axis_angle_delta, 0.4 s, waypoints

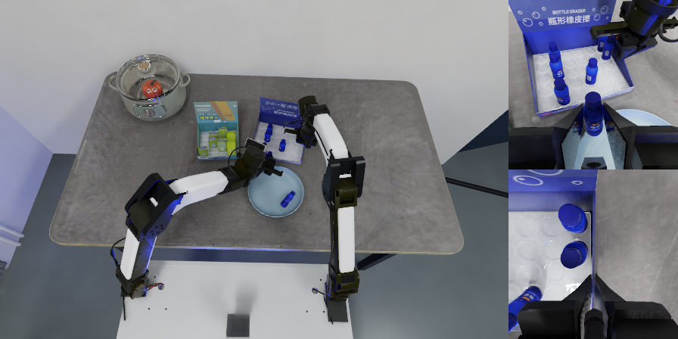R 512 -234 39, 20 -5 -98, -22 -97 0, 2. L 416 -93 92, 67 -47 -58, -50 -86 11, 22. Camera -106 -33 981, 47 -1 -88, 2 -100 2

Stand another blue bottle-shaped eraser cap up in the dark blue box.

right position: 0.0 0.0 0.0; rotation: -0.34 0.83 -0.44 0.1; gripper: 0.0
left position: 5.0 -4.4 -0.5; rotation: -0.17 -0.98 -0.09 14.3; gripper: 1.0
